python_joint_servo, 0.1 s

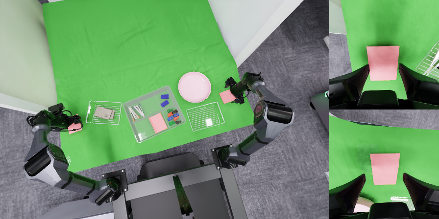R joints -26 116 -69 -1 47 58, 324 -467 32, 1 -1 -100, -99 -10 -1, 95. L joints 28 127 -87 -1 54 19, 379 494 27, 2 1 -100, 12 -99 -1, 75. Camera 142 -2 884, 22 -6 -97, -24 -97 0
right.servo_j([-0.450, 2.031, -1.208, -0.018, 0.827, 1.010])
right.gripper.move(0.095)
left.servo_j([0.494, 2.215, -1.514, -0.025, 0.939, 0.335])
left.gripper.move(0.075)

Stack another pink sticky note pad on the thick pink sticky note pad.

left.servo_j([0.406, 2.037, -1.442, -0.023, 1.049, 0.237])
left.gripper.move(0.065)
